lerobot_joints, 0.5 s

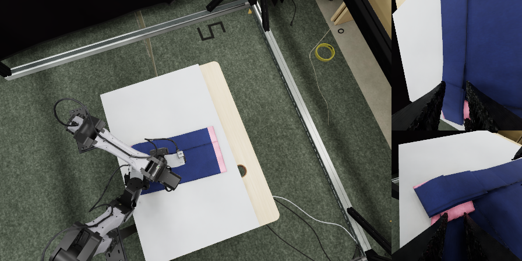R joints 40 85 15 31 -19 -14, 209 -8 24, 36 71 -61, 89 -45 0, 31. L joints -49 128 106 -77 -29 -45, 324 4 74, 28 42 -87, -6 -89 -45, 39. Camera 383 -209 1218, 8 23 -97, 94 -33 0
{"right_j1.pos": 40.0, "right_j2.pos": 84.9, "right_j3.pos": 14.7, "right_j4.pos": 30.5, "right_j5.pos": -18.9, "right_j6.pos": -14.5, "right_grip.pos": 32, "left_j1.pos": -49.1, "left_j2.pos": 128.3, "left_j3.pos": 106.2, "left_j4.pos": -76.7, "left_j5.pos": -29.0, "left_j6.pos": -44.7, "left_grip.pos": 41}

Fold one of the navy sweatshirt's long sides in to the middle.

{"right_j1.pos": 36.1, "right_j2.pos": 58.4, "right_j3.pos": 19.9, "right_j4.pos": -4.3, "right_j5.pos": -19.8, "right_j6.pos": -16.2, "right_grip.pos": 32, "left_j1.pos": -47.1, "left_j2.pos": 117.1, "left_j3.pos": 96.2, "left_j4.pos": -69.5, "left_j5.pos": -27.8, "left_j6.pos": -34.8, "left_grip.pos": 28}
